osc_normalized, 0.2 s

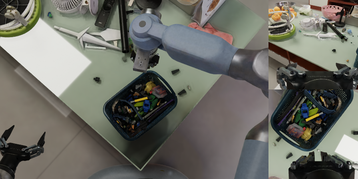R 501 -49 148, 0 0 -100, 27 96 0, 18. L 292 333 206, 78 -22 -59, -25 -97 3, 103. Camera 127 4 1285, 25 -1 -97, -5 -100 0

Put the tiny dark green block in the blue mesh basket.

[0.138, 0.030, -0.115, 0.000, 0.000, 0.000, 0.65, 0.000, 0.000, 0.000, 0.000, 0.000, 0.000, -1.00]
